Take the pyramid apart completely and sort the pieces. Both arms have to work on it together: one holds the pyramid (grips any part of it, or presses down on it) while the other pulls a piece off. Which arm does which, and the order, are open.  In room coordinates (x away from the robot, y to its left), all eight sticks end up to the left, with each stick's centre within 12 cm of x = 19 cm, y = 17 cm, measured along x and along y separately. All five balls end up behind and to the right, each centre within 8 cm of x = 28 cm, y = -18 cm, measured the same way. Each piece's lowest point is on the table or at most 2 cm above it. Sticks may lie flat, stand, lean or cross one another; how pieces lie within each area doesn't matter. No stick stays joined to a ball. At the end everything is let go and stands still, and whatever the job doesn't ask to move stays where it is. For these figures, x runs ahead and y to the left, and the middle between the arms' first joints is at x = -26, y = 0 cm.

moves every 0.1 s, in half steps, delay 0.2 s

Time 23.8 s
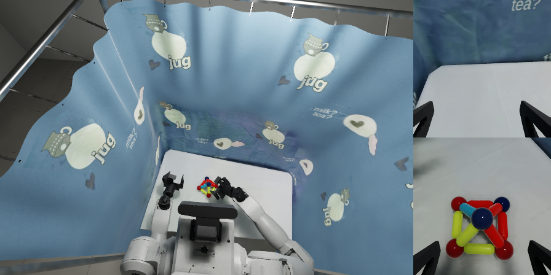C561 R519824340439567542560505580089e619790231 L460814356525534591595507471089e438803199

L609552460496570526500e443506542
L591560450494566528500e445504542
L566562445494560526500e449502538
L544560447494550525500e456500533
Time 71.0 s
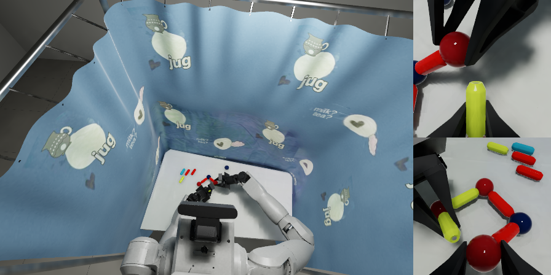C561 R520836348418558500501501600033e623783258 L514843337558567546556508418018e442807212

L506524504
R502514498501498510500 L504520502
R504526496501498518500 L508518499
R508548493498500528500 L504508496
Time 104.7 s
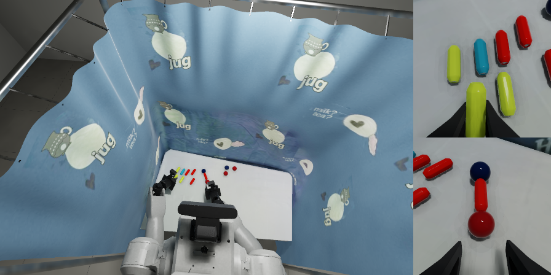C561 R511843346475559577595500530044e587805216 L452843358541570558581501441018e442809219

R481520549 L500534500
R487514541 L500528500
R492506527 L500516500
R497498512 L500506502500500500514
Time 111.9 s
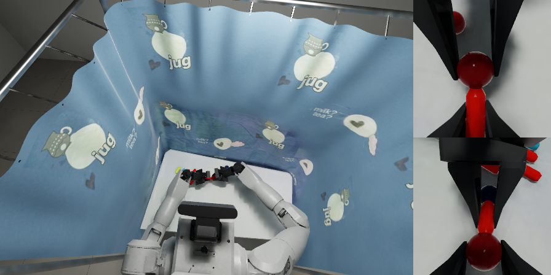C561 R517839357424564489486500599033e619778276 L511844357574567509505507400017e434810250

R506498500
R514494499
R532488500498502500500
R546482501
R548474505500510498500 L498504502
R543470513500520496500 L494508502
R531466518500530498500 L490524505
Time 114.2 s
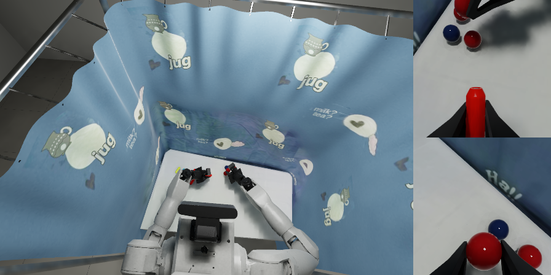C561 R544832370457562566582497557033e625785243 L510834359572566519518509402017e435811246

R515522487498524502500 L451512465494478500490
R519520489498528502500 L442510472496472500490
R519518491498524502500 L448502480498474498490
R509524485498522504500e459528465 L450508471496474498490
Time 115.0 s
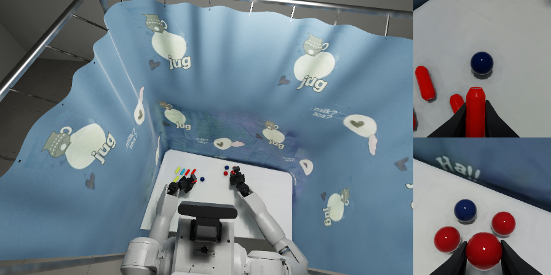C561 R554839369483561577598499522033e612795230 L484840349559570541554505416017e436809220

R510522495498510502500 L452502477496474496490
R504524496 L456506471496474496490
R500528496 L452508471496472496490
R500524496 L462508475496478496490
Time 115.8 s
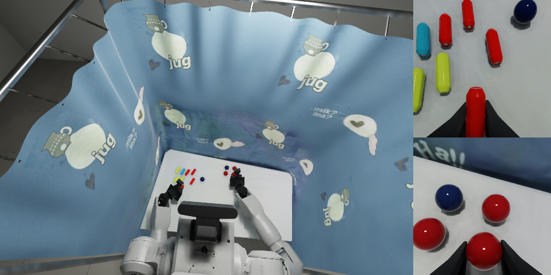C561 R557846368490562578599500513033e608797228 L463844341543571555579501438017e444805203

R496502498500498500509 L510500493
R498504496 L502500496
R499492492 L504500498
R501478488 L504500498
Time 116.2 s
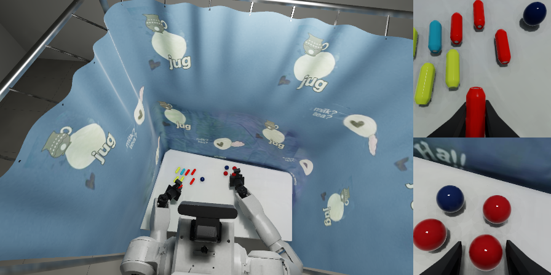C561 R556846368489562578599500514044e607797228 L462843341541571558581501442017e445804201

R484462479 L504500498
R478452475500496500500
R452462475500490502500
R436476476500486500500
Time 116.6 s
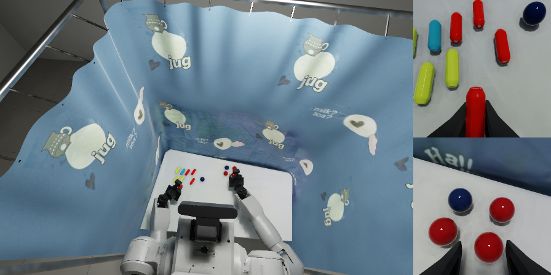C561 R554841366489561578599499515044e608797226 L462843341541571558581501442017e445804201

R432484479500486500500
R430488481500488500500 Le486500501
R431488485502488500500 Le486500501
R425488487502486500500
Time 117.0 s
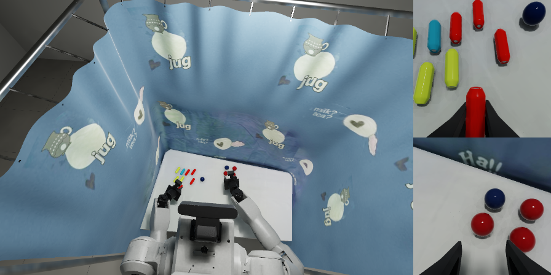C561 R542837360482562577597500523044e608797226 L462843341541570558581501442017e444804201

R447492492502490502500
R449500490502492502500
R439508486502490500500
R429508487502488500500
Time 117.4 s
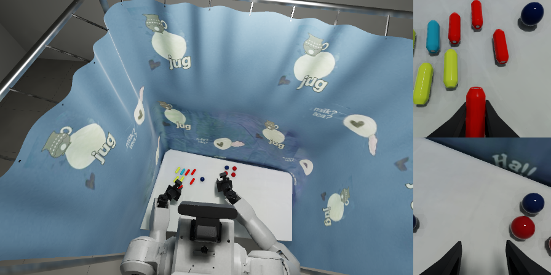C561 R530836357476561576595500530044e604799227 L462843341542570558581501441017e443804201

R445506490500490502500
R451508491502492502500
R453512493502492500500
R453514493502492500500
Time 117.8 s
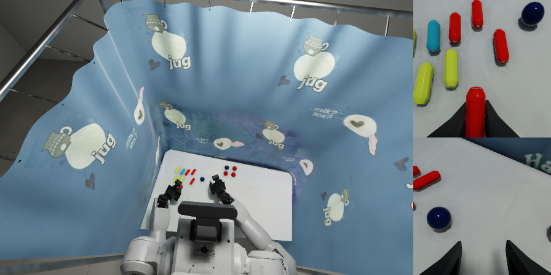C561 R517838354470560574593500537044e601801228 L462843341541571558581501441017e443804201

R455510491500492502500
R466508494500494502500
R482504499
R486504501502496500500
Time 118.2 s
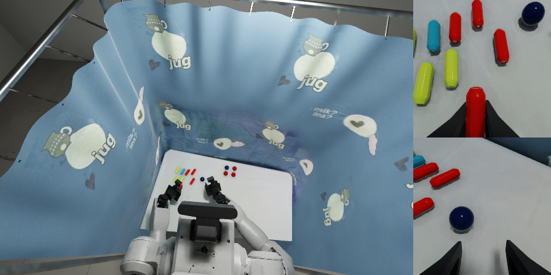C561 R509841351466560573591500542044e598802230 L462843341541571558581501441017e443804201

R486502499
R486504501
R484506497500498500500
R482506497500496500500
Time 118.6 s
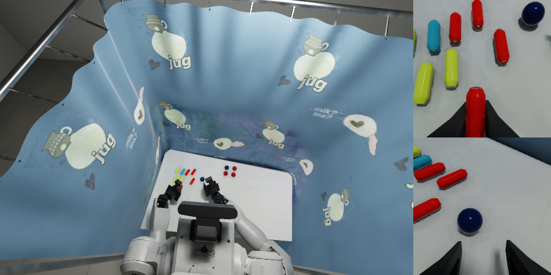C561 R507841352465559573590500543044e597803230 L462843341541571558581501441017e443804201

R486504499
R492502501
R494500500
R496500500
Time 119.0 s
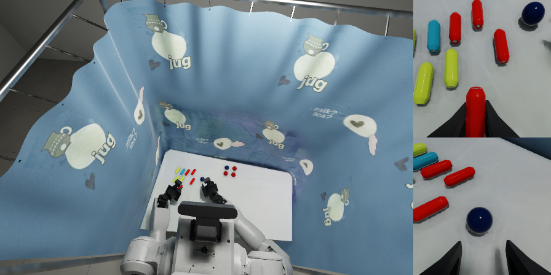C561 R504843351464559572590500545044e596803231 L462843341541571558581501441017e443804201

hold
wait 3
R493502511 L500506500
R485504519 L500512500
R478514536 L500524500
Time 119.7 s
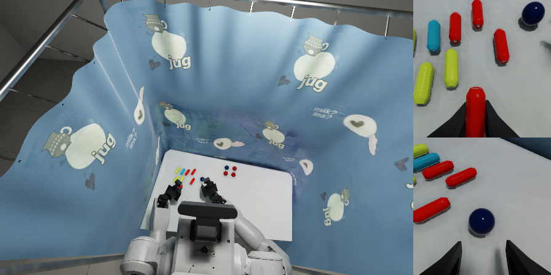C561 R503843351464559572589500545044e595804232 L462843341541571558581501441017e443804201

R473524546 L500534500
R479524540 L500530498
R486514527 L502516500
R493504513 L502506502500500498515
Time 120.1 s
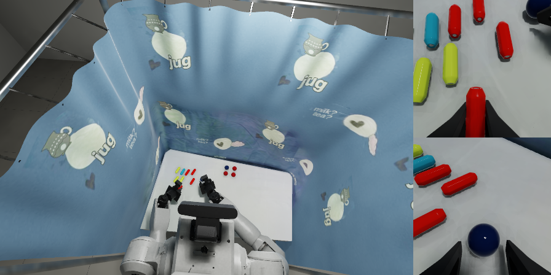C561 R499847357464559572589499545044e591805236 L461847341541571558581501441017e443804201

R498502504 L502500502500500498515e490500503
L504498502500500498512e490500503
hold
hold
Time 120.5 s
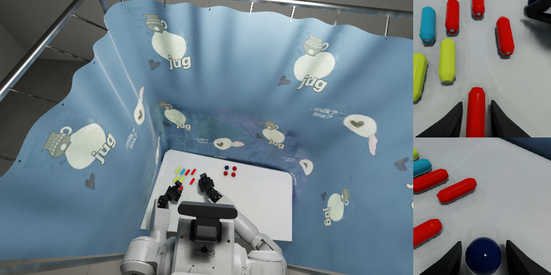C561 R498848360464559572590500545044e589806239 L462848341541571558581500442030e443804201

hold
hold
R500500500500498500482
R500500498500498500482
R500500500500500500490
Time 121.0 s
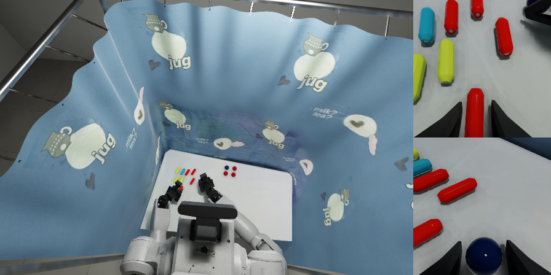C561 R498848360464559572589500545041e589806239 L462848341541570558581500442030e442804201

R500500500500500500494
R500500500500500500494
R500500500500500500494
R500500500500500500504 L500494502
L502488504
R500492500 L502464500506500498500
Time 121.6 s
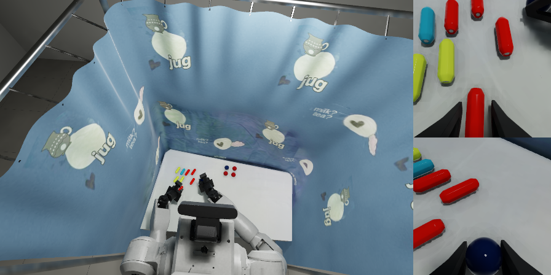C561 R497848360463559572589500545033e589806239 L462849341541571557581500442030e442804201

R502482500 L504438494512502493500
R520474499 L498428478519502487500
R538470497 L485440459521500484500
R540482499498502498500 L487470461513498489500
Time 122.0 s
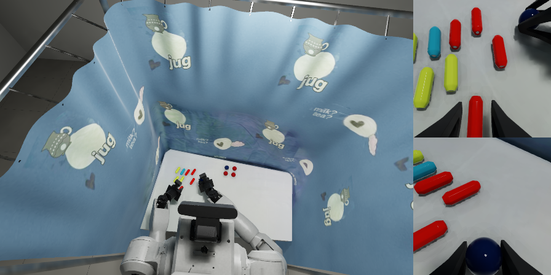C561 R497846359463558572589500546033e589806239 L463839341544565561581501441030e442803199

R554496498 L498492470506500494500e489482465
R564504492496502500500 L503492484504500494500e482488479
R571506487 L497486490506500496500
R558508492498502498500 L494490494
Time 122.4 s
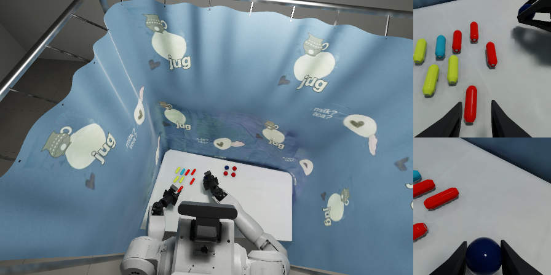C561 R506841361464558573590499545033e595804238 L461834334549557566581499441030e443799190

R558504496498504496500 L498498496
R560500494
R572500491 Le484498497
R559508490 Le482496497
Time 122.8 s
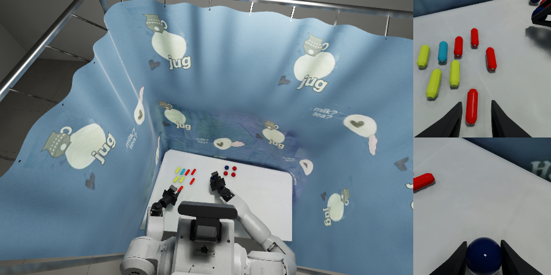C561 R518841360466560573590499543033e603800235 L460832334549555568581500441030e441798189

R566508493498504498500e531482478
R566504493e531480478
R565506487496502500500
R563516490
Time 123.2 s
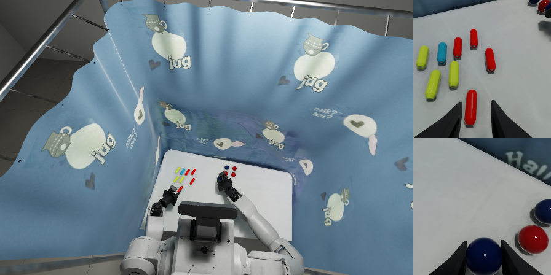C561 R530841360467560573591499542033e610796232 L460832334550554568581500441030e439798189

R554520494
R528526496
R512534493
R500524494
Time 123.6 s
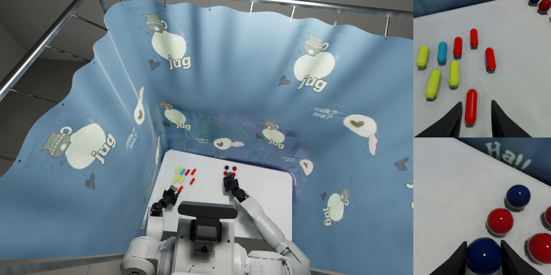C561 R541843360468561573591499541033e615793229 L460832334549554568581500441030e439798189

R494512494
R496502498500502500514
R498500498500502500513 Le490498499
R498500498500500500509 Le490498499
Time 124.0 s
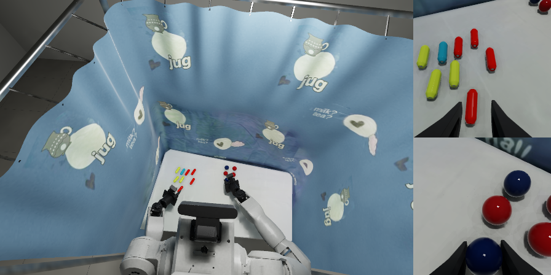C561 R542847359468562572591499541035e616792229 L460832334549554568581500441030e439798189

R498502496
hold
hold
hold
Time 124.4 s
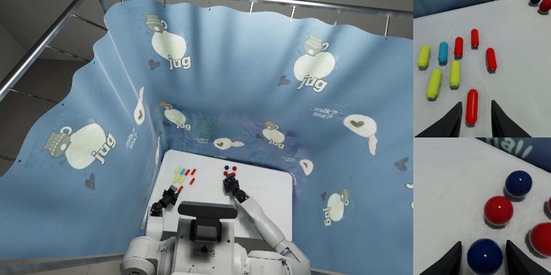C561 R542847359468562572591499541045e615792228 L460832334549554568581500441030e438798189

hold
R502484494
R505468488500502502500
R505454480504508504500
R510456477506512502500
R500464472506510504500
R496478476504506504500
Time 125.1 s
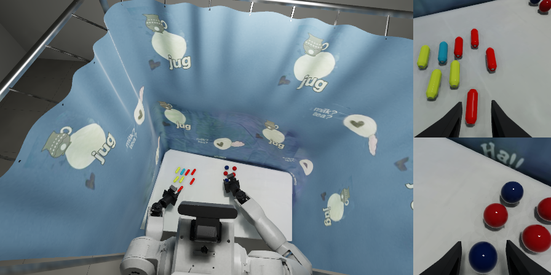C561 R543840357470559575593499537045e616792226 L460832334549554568581500441030e438798189

R499482480504506504500
R501482486506508502500
R501482490506510502500
R497486490504508504500
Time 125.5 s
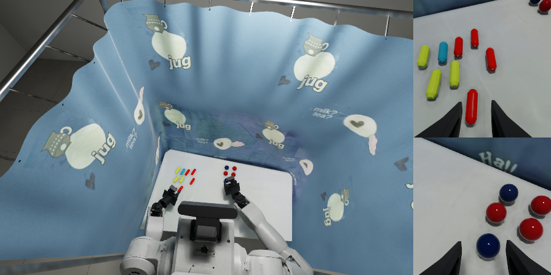C561 R542835353473556579595499533045e616791220 L460832334549554568581500441030e438798189

R497488490504506504500
R497488490504506502500
R500490494504504502500
R498490496504504502500
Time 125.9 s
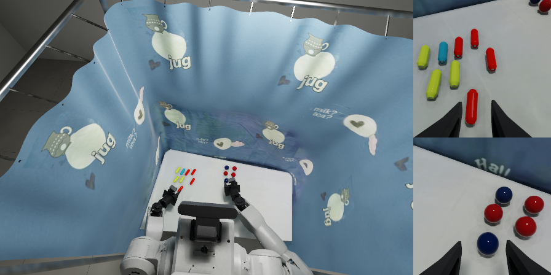C561 R543832351477553582596500528045e615791217 L460832334549554568581500441030e438798189

R502492496504504502500
R500494496
hold
hold
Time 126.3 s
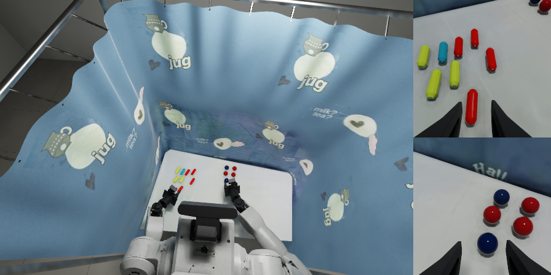C561 R542830350478550584597500525045e615791215 L460832334549554568581500441030e438798189

hold
hold
hold
hold
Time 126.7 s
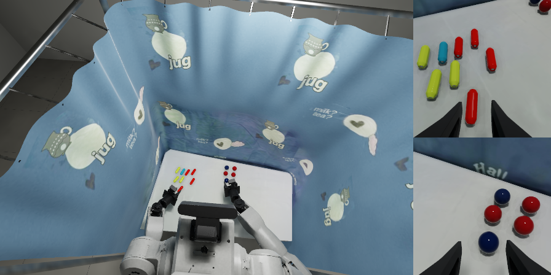C561 R542830350478550584597500525045e615791214 L460832334549554568581500441030e438798189

hold
hold
hold
hold
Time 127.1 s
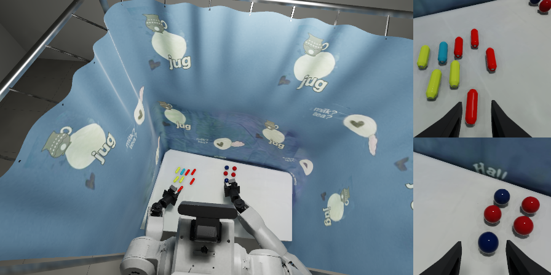C561 R542830350478550584597500525045e615791214 L460832334549554568581500441030e438798189

hold
hold
hold
hold
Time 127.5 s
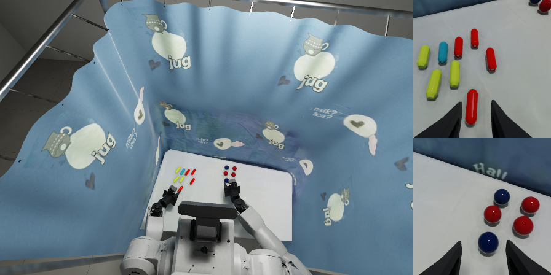C561 R542830350478550584597500525045e615791214 L460832334549554568581500441030e438798189

done
